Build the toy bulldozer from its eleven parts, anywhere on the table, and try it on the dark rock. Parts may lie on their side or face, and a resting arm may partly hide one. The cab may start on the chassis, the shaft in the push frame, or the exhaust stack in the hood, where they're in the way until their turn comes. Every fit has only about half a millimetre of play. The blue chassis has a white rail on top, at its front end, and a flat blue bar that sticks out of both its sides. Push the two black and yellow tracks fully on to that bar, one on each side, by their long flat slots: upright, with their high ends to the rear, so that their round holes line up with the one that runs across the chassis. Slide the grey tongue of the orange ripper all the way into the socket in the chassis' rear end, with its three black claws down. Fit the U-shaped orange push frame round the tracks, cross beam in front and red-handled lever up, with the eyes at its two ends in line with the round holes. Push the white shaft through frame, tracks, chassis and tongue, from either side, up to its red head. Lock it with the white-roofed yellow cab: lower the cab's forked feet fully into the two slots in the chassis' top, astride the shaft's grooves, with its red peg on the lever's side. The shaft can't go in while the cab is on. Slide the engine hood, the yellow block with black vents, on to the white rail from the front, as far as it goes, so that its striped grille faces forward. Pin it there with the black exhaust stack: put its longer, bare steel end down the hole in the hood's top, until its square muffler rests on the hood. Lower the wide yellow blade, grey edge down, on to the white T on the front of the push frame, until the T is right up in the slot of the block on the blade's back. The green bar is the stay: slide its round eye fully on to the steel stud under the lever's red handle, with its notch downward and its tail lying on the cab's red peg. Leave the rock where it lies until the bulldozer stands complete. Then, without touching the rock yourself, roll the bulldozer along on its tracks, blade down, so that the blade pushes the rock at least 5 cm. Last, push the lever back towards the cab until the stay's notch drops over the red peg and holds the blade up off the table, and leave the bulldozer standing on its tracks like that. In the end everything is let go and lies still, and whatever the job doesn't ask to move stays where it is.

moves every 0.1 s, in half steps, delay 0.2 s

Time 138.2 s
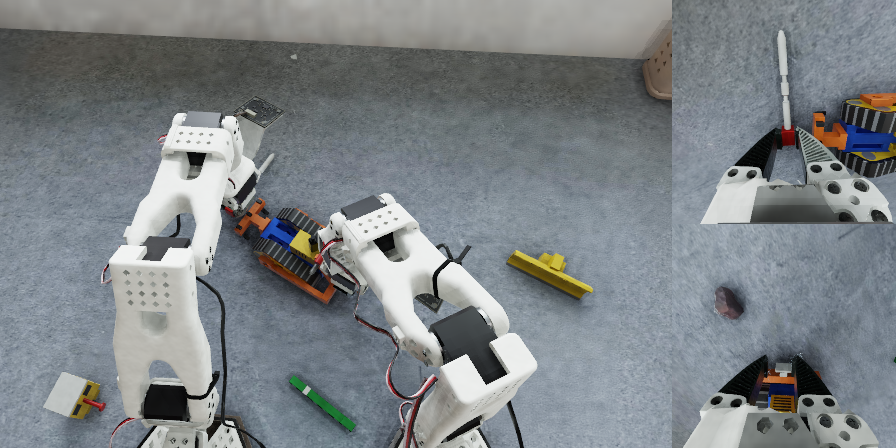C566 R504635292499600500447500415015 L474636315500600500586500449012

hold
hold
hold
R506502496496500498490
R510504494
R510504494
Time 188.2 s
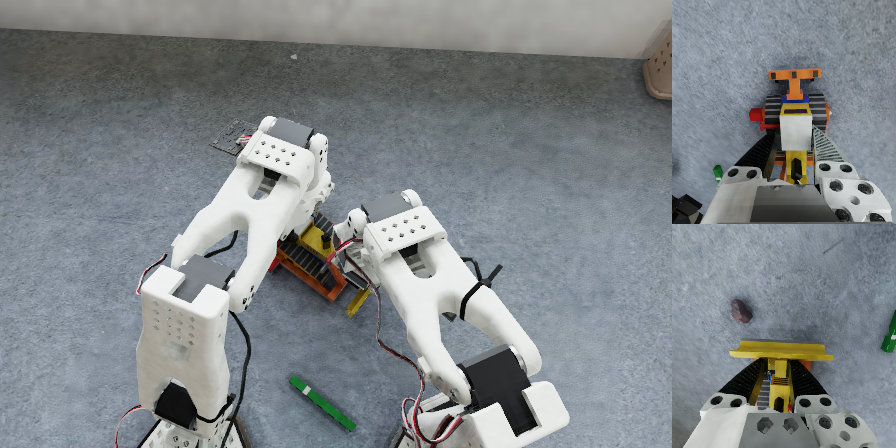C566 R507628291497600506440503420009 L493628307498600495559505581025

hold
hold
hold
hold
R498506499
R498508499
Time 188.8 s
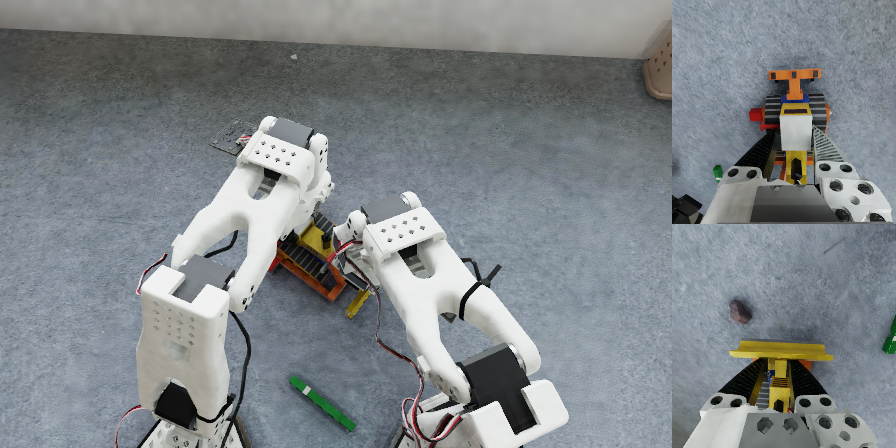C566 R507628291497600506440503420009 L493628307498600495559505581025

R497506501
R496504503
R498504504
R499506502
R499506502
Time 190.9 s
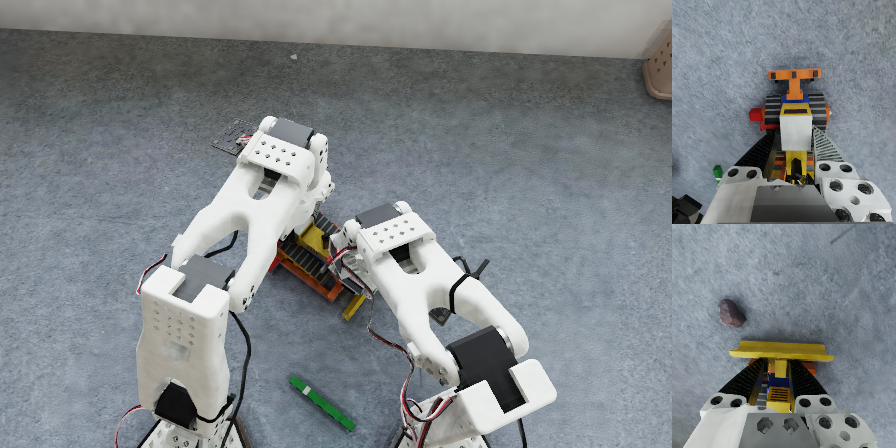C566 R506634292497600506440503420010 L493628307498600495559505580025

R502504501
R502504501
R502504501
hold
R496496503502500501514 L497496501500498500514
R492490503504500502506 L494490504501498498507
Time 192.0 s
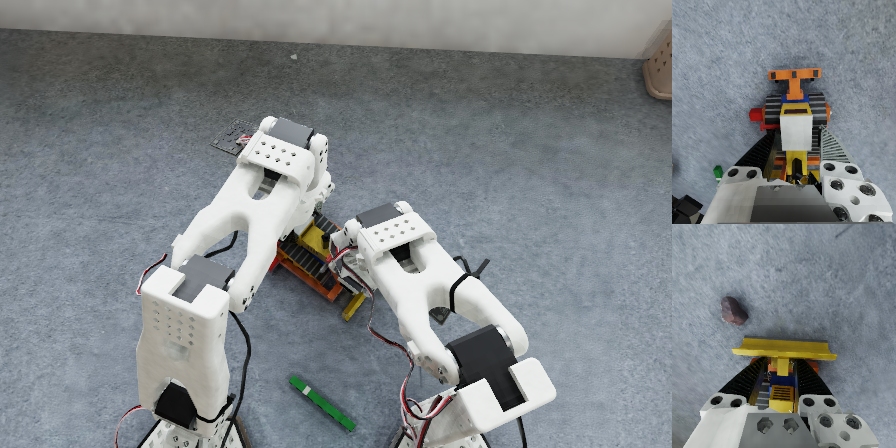C566 R506633292497600506439503421016 L492628306497600493559507580033

R540452509504524502500 L497488505
R549452509504530502500 L496496500
R549452505502530501500 L495494502
R530468504504554502500 L500472482506492496495
R510486503503576504500 L509450464513486496495
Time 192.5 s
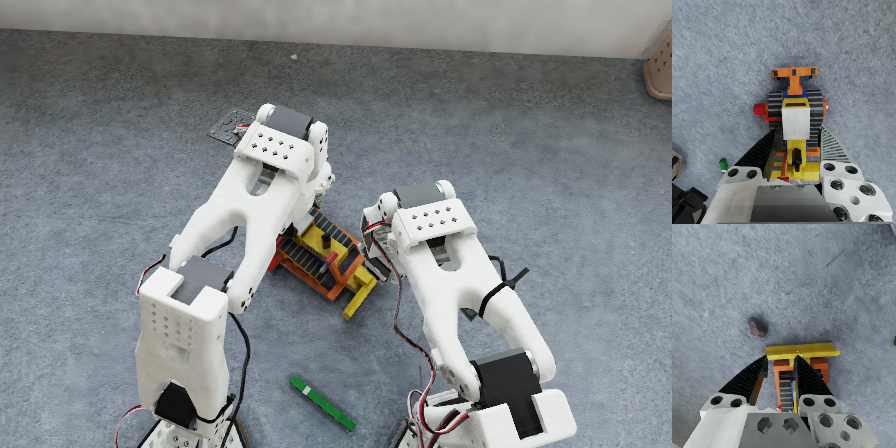C566 R515624293499600505425503434016 L493624307498600495560505580033

R503492499501554503500 L508462471509488496500
R503492499503548504500 L508486457496496503493
R503492499503562504500 L507492437488498505493
R504494497501556503500 L510492436489500508495
R504494497501552503500 L503498437496500504495
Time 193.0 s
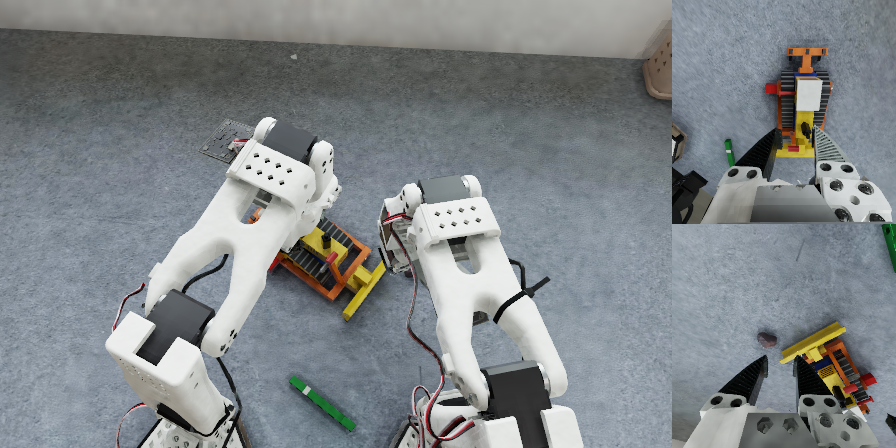C566 R516623294500600507402501482016 L495617297499600499556502583023

R502494496501556503500 L502500429500502500500
R501494498501558503500 L500502428503502499500
R515480496502540501500 L500502428500510500500
R529468497502524501500 L502502429499516502500
R535464497502522501500 L501502427498518504500
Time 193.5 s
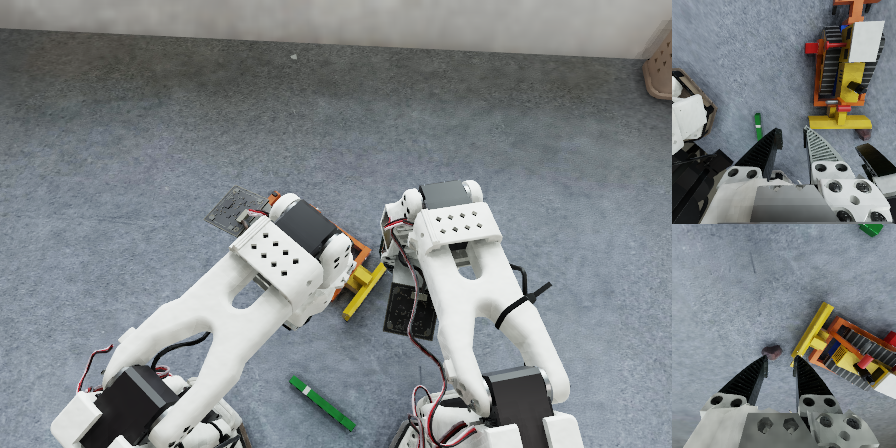C566 R517622294501600506404499527016 L497616280498600498560503580019

R521474499503512499500 L497500456499508502500
R522472496503514499500 L502520465500508500500
R532466494502522501500 L508540457501510498500
R531466496503520499500 L507540459501512498500
R515478496504510500500 L499538479500498500500
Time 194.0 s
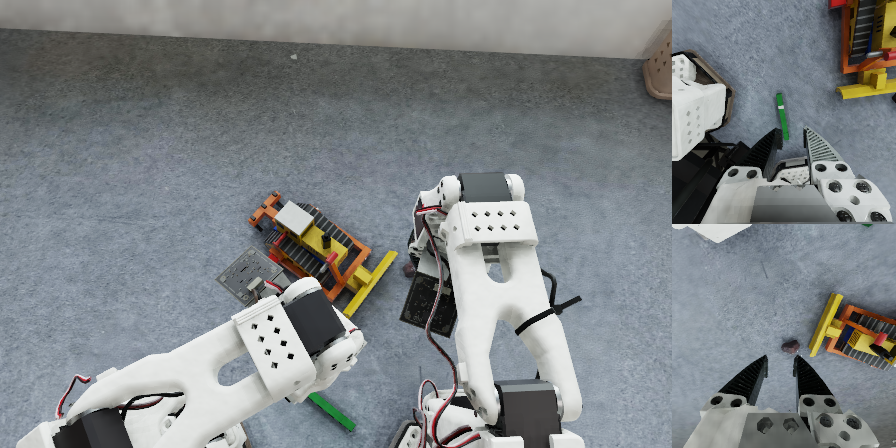C566 R525616293502600504409500542016 L499620267498600499570502572019

R504486496 L496538494500488500500
R502490496 L496536496499488502500
R502492496 L497530496499490502500
R502492496 L495526497498492504500
R502492496 L495520497499492502500
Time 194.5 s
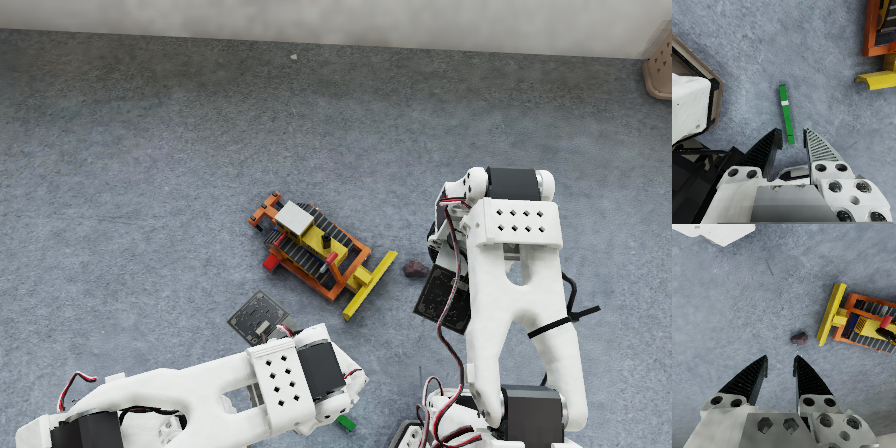C566 R526614293502600506411499546016 L500629264501600500567499574019

R502496496 L496516498499492502500
R501496498 L495516497498494504500
L495516497499494502500
L496514498499494502500
L496510500
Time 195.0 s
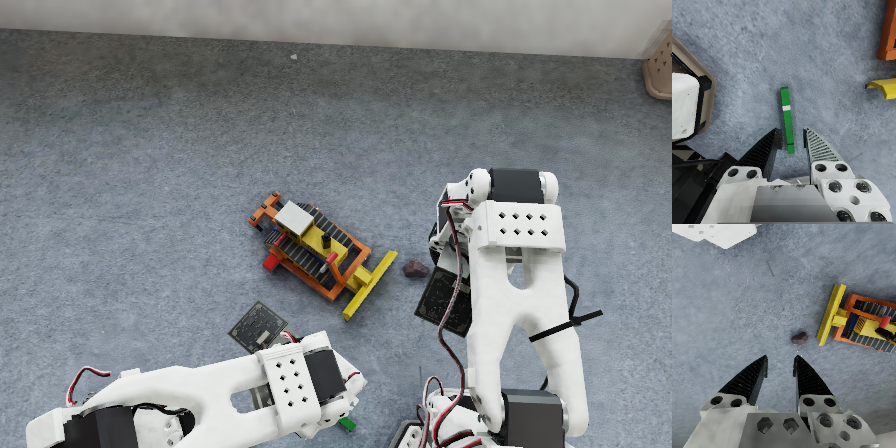C566 R526614292502600506411499546016 L500633264501600500563499577019

L496508500
L496506498
L496502498
hold
hold
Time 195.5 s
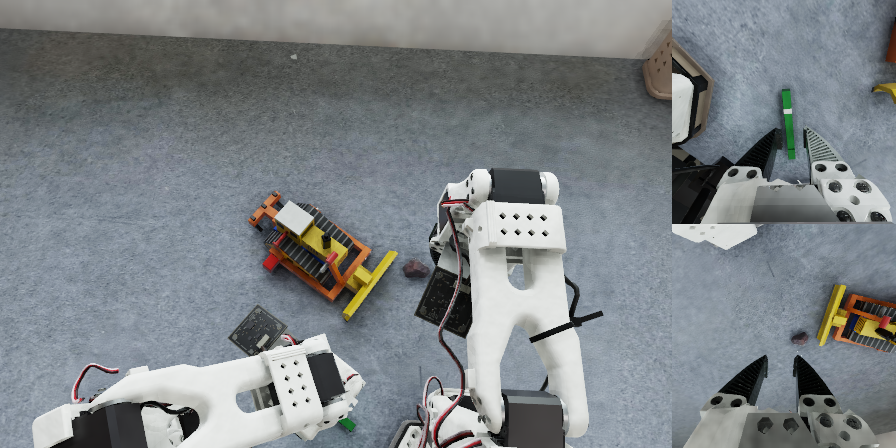C566 R526614292502600506411499546016 L500634264501600500563499578019

hold
hold
L497508501499498502500
L498514504499494502500
L499512502
L499510502
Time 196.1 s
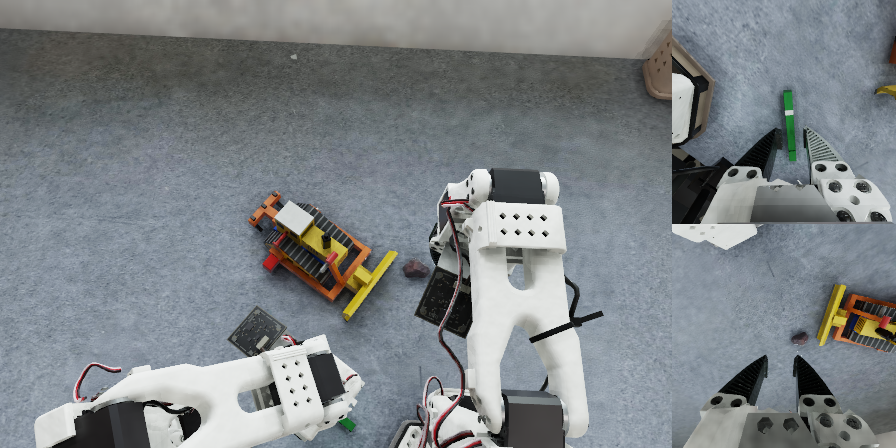C566 R526614292502600506411499546016 L499636264500600500561500579019

L497512501
L497510501
L499506502
L504502504501502498493
L510498507502504496493
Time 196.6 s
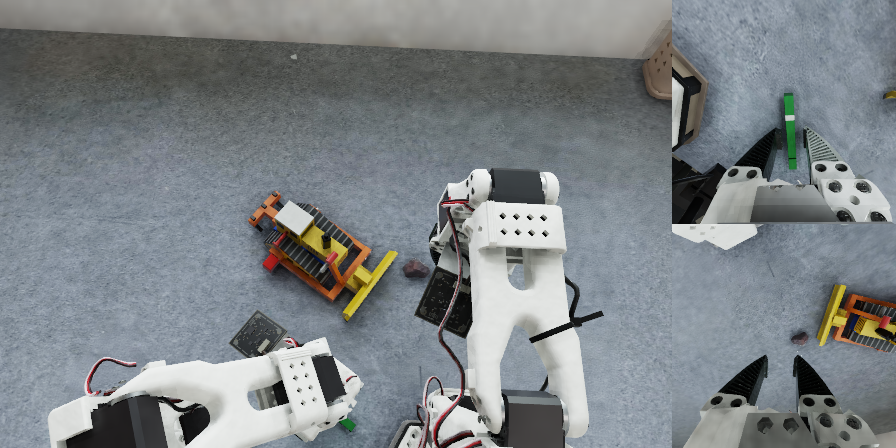C566 R526614292502600506411499546016 L499638264500600500561500579019

L506498505501502498484
L503500504500500500487
L503498504500500500494
L503498504501500498494
L503498504501500498494
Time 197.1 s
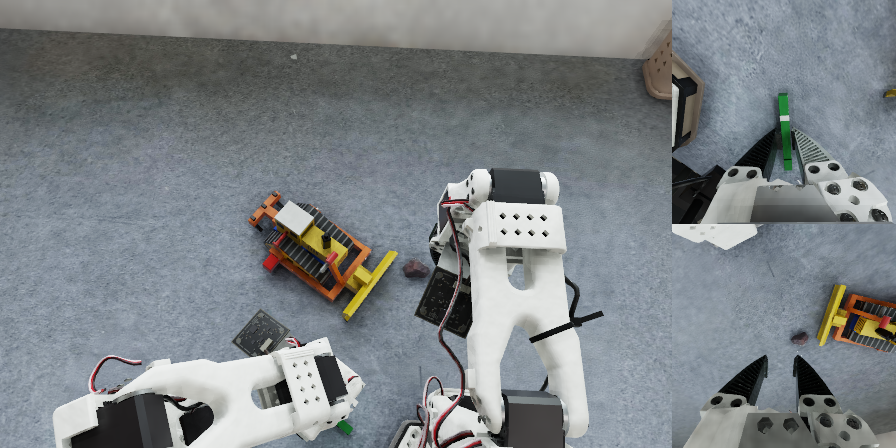C566 R526614292502600506411499546016 L500638264500600500562500578008

L503498504
hold
hold
hold
hold
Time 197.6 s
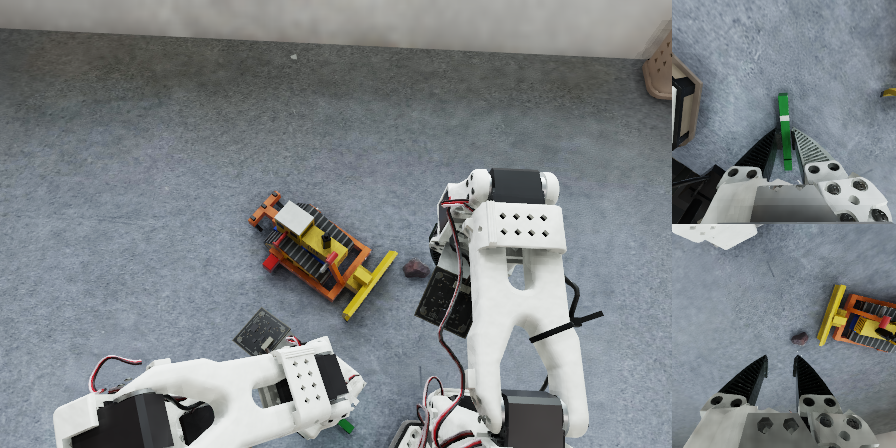C566 R526614292502600506411499546016 L500638264500600500562500578008

L501488498500502500494
L500478496500504500494
L501476525500502500494
L502478555500496500494
L501484552500492500494
L494486551
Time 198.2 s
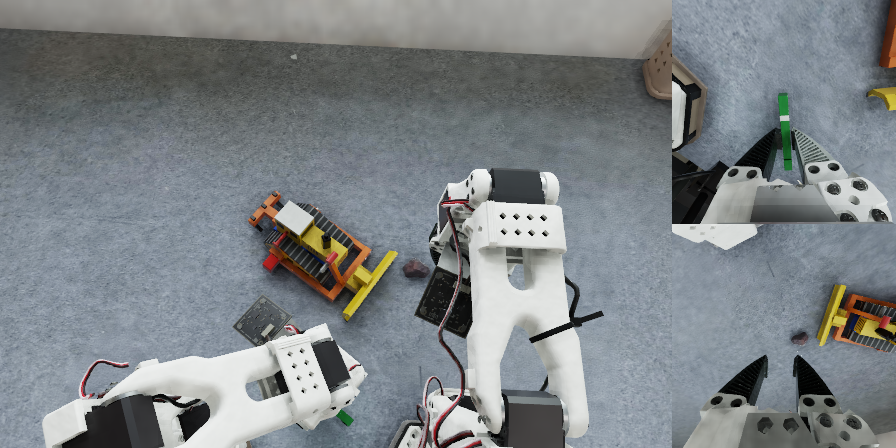C566 R526614292502600506411499546016 L500633270500600500562500578008

L487484561499498502494
L488486550
L485484548
L477484551
L479486546
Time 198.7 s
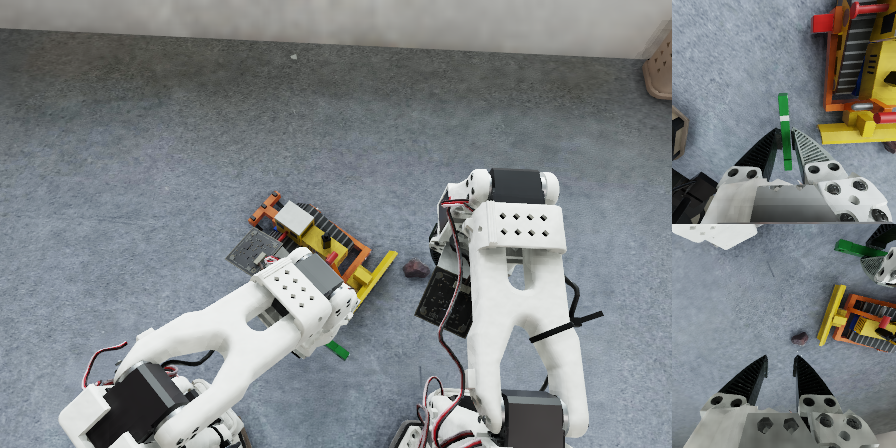C566 R526614292502600506411499546016 L498630283500600499561501579008

L479490537
L478492531500502500494
L480492526
L486492520
L487494516
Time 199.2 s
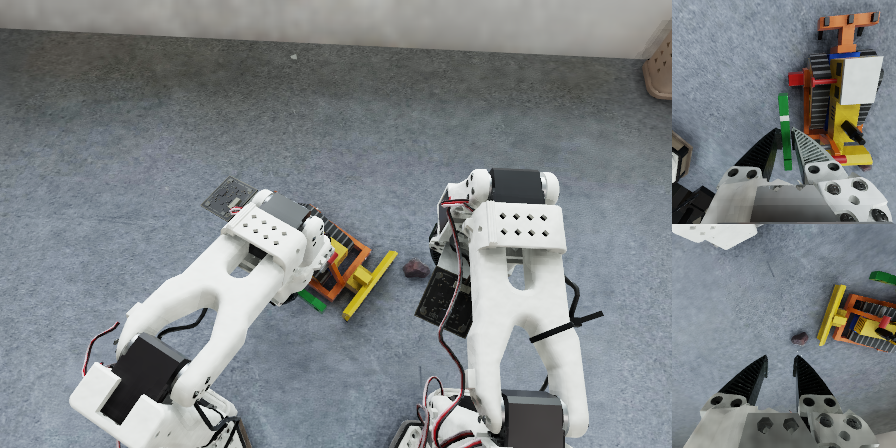C566 R526614292502600506411499546016 L492627293500600500561500579008

L489496512
L494498508
L504498506
L508500506
L509500505
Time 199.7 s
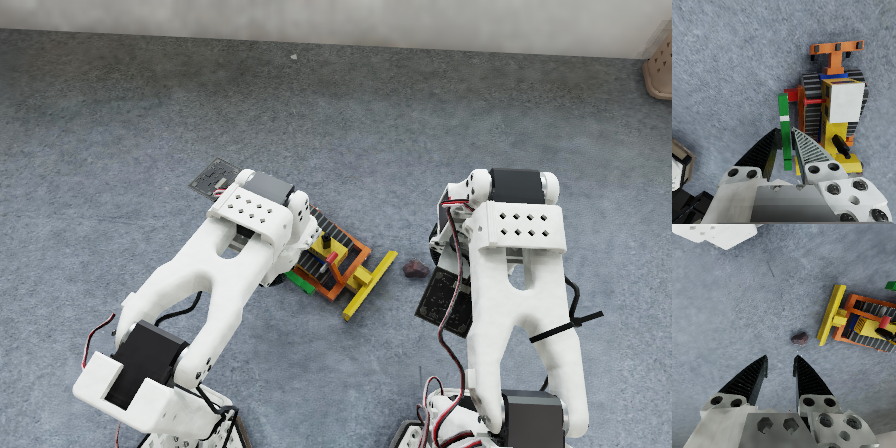C566 R526614292502600506411499546016 L490626296500600500561500579008

L510500503
L509500505
L505500503
hold
L502502496
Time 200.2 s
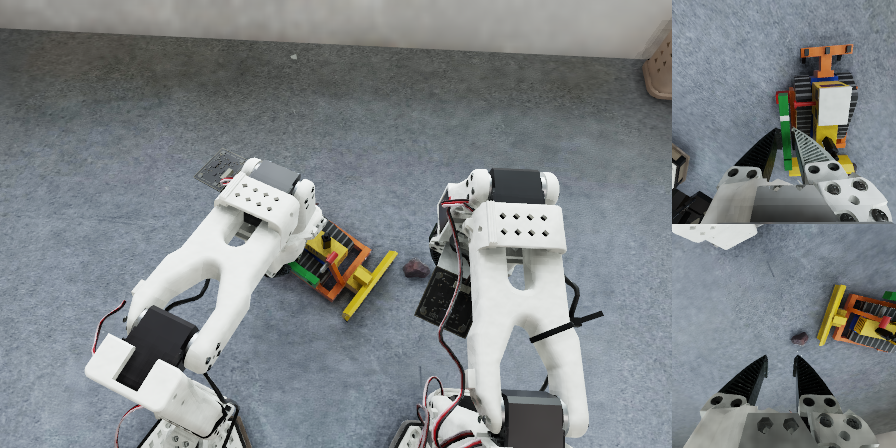C566 R526614292502600506411499546016 L491626298500600500561500580008

L502502496
L504500497
hold
hold
hold
hold
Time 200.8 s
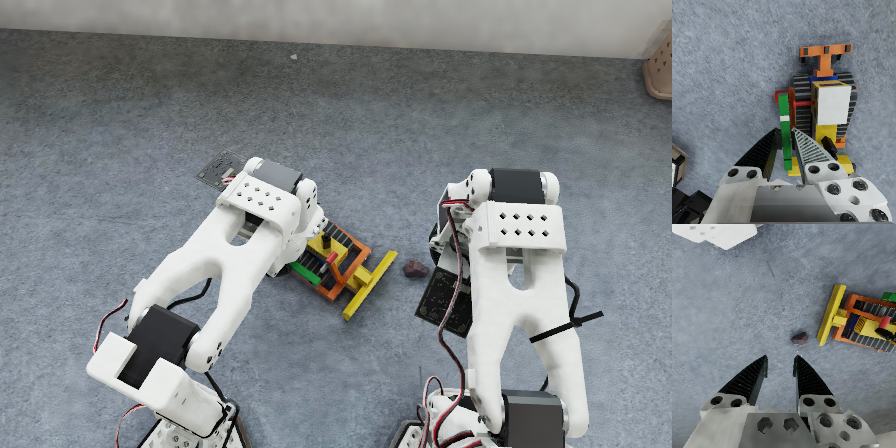C566 R526614292502600506411499546016 L491626298500600500560500580008

L502502501
L504502502497500501494
L504500504
L505500507
L504500504
L504500504
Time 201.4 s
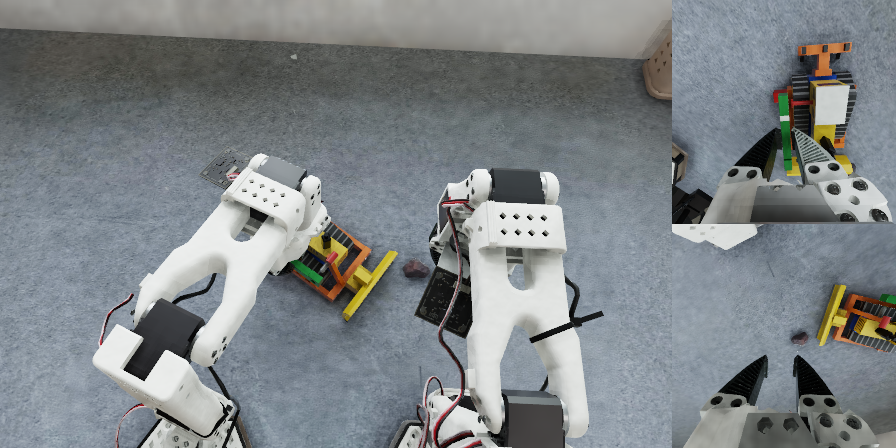C566 R526614292502600506411499546016 L492626299499600499560501580008

L507500508
L508500511
L505500507
L503498504
hold
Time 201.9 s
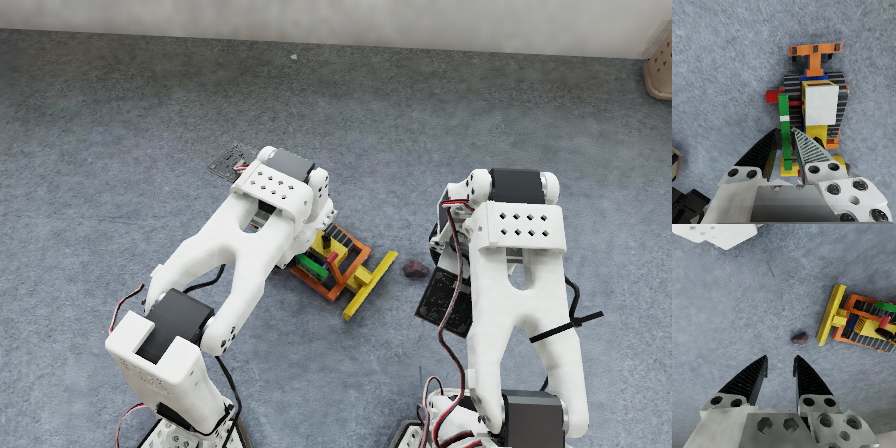C566 R526614292502600506411499546016 L494626300499600499560501580008

hold
L504500506503500499494
L508500511506500496494
L507498508
L504500504500500500494
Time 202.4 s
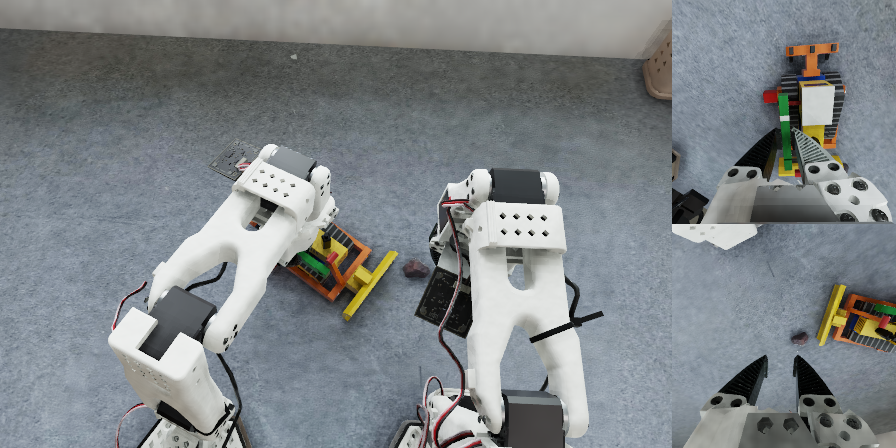C566 R526614292502600506411499546016 L494626301500600499560501580008

L504500504
L505498507
L503498504
L503498504
hold
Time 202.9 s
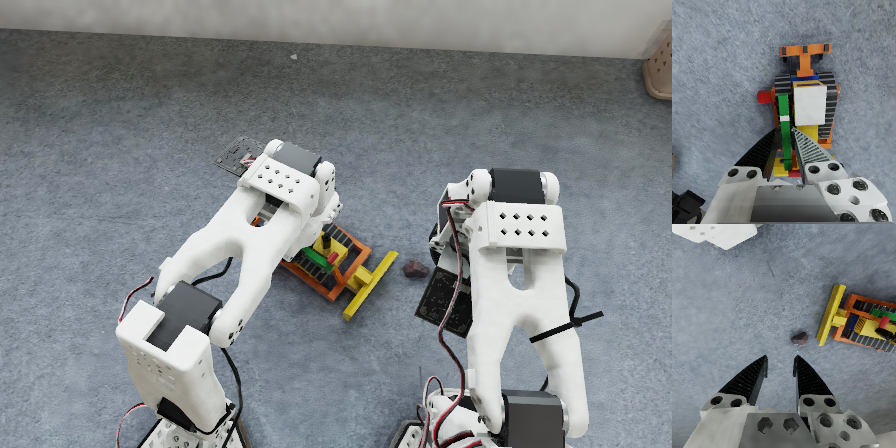C566 R526614292502600506411499546016 L495626302500600499560501580008

hold
L499500497500502500514
L496500494497504501507
L494498495500502500506
L493496496
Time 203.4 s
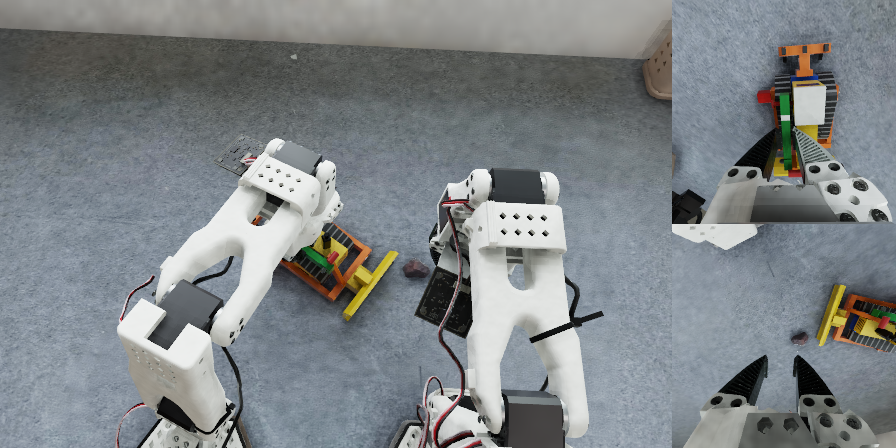C566 R526614292502600506411499546016 L495626302500600499560501580015

L496482500
L498468504503500499500
L482468522503488499500
L461476537500476500500
L446488545500466500500
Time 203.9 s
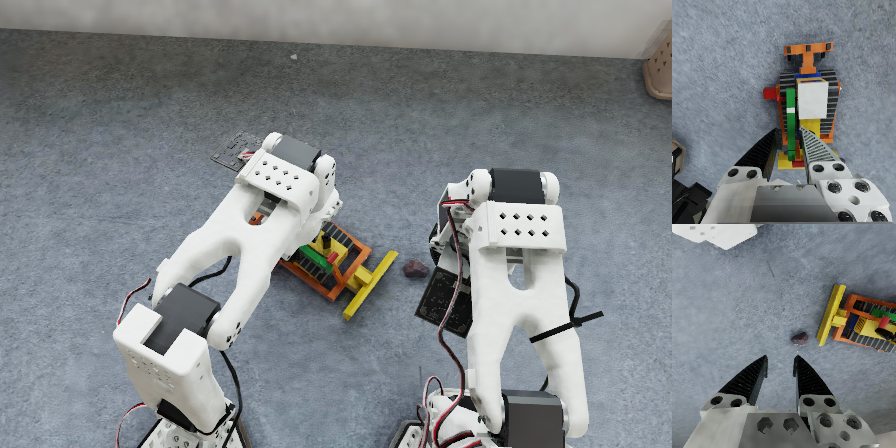C566 R526614292502600506411499546016 L494621302500600499560501580015

L444498544500464500500
L467500526500434500500
L489500508502402501500
L498500499500394500500
L498502499500392500500
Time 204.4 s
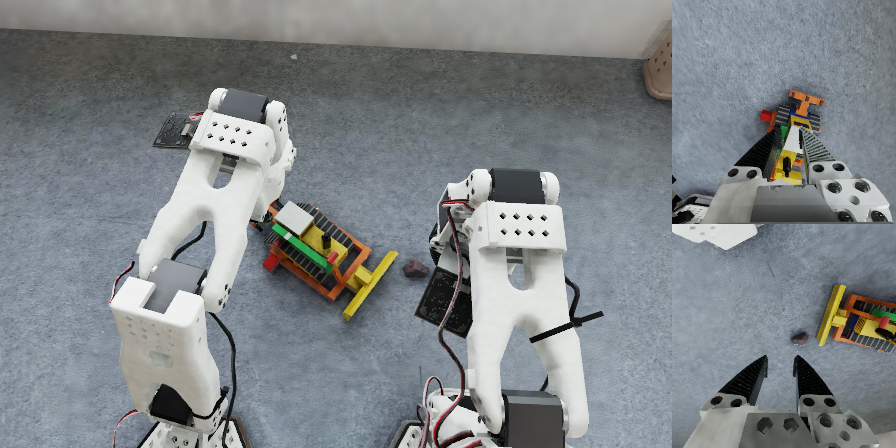C566 R526614292502600506411499546016 L484620310500600499508501600015

L500502500500392500500
L502500501500394500500
L484506514503432499500
L468512524503468499500
L472512520500484500500
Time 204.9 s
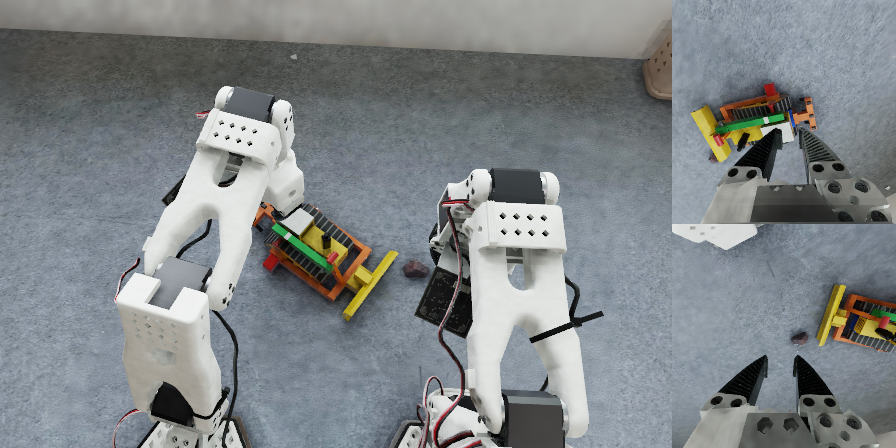C566 R526614292502600506411499546016 L484620310500600499428500569015

L481518511500492500500
L488524505500494500500
L486528502498494499500
L488524501497494501500
L487520498497494501500
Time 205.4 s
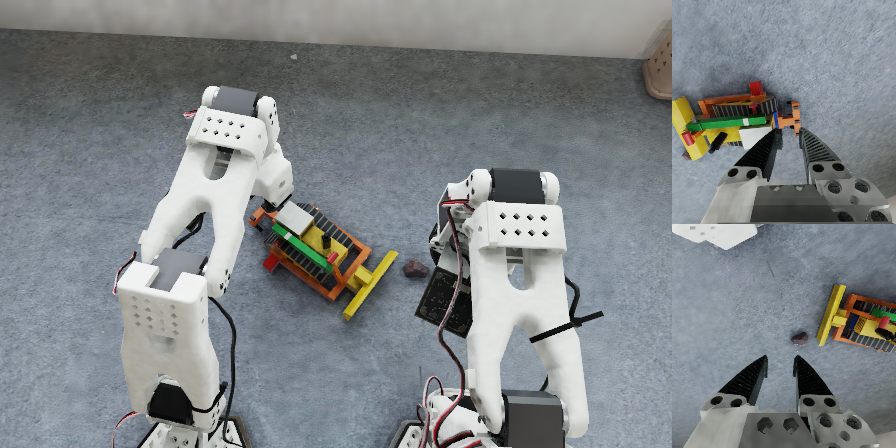C566 R526614292502600506411499546016 L480624314500600501423500564015

L489520499
L489518499
L488516501497496501500
L491514500
L493510501
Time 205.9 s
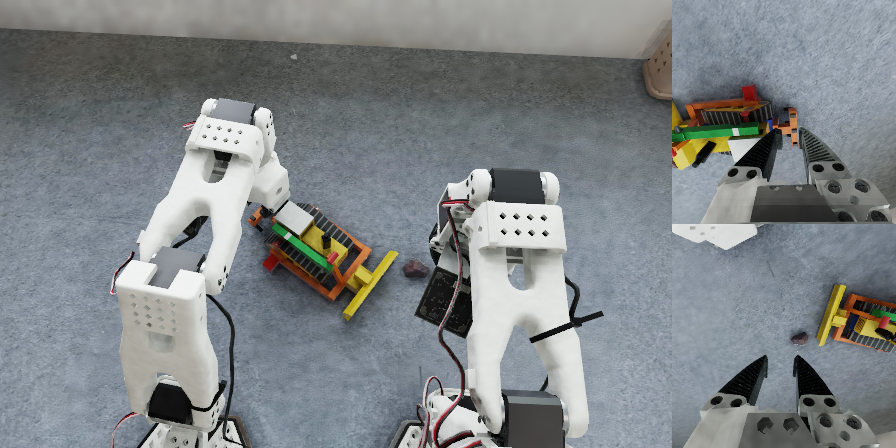C566 R526614292502600506411499546016 L479628314500600500422500562015

L493508501
L493506501
L494504499
L494504499
L494504499
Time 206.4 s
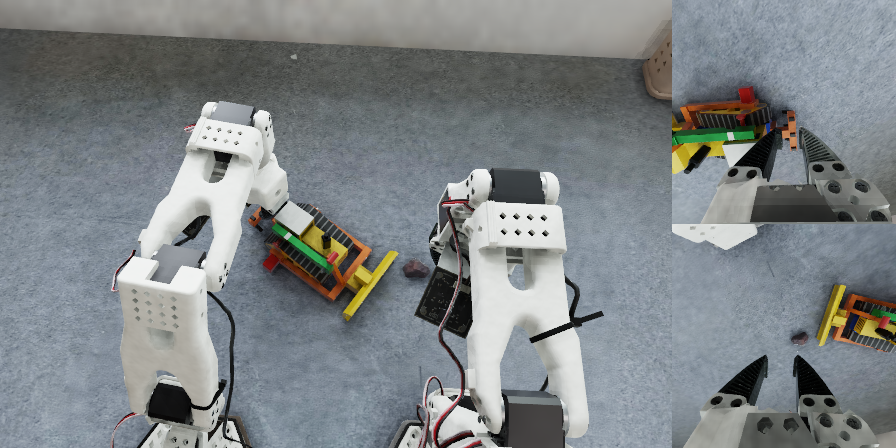C566 R526614292502600506411499546016 L479629314500600500421500562015

L494504499
L496502498
L496504498
hold
hold
hold
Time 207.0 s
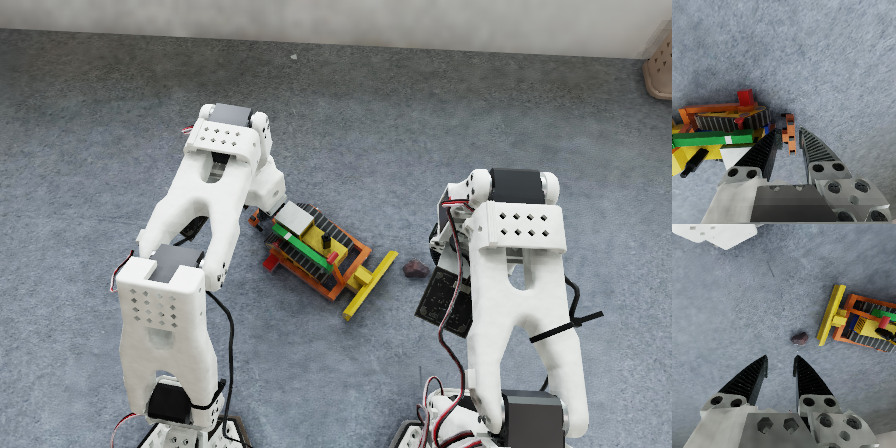C566 R526614292502600506411499546016 L478630314500600499421501561015

L500506500
L500514500500502500500
L498514499
L499514497
L498514499
L500510500
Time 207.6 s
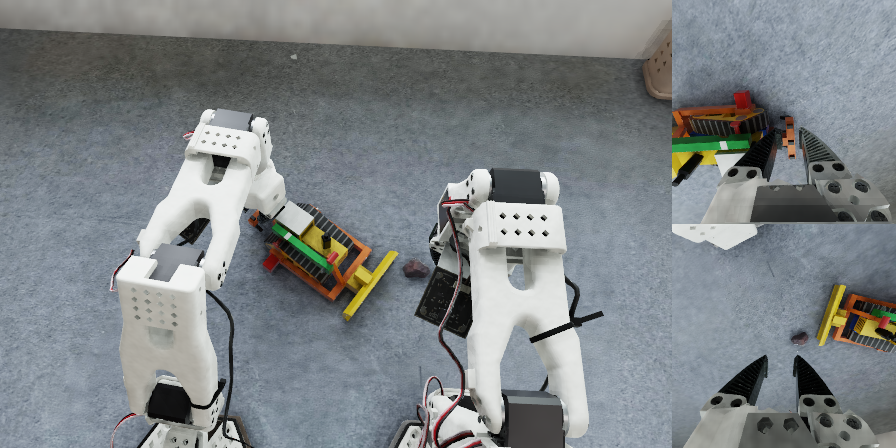C566 R526614292502600506411499546016 L478632314500600500421500561015

L500506500
L500506500
L497502501
L497500501
L499498502500502500485
